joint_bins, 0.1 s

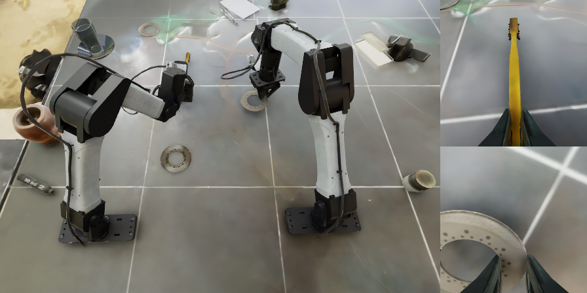R joints 15 138 118 -74 0 -5, 433 -195 38, -8 -2 -100, 33 -94 -1, 24. L joints -29 127 64 31 -21 -10, 502 99 31, 87 -8 -49, -11 -99 -3, 11. Camera -111 -19 708, 46 -2 -89, -4 -100 0

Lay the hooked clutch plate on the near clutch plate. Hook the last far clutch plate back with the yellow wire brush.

134 122 120 129 128 127 46 132 130 133 121 131 129 11
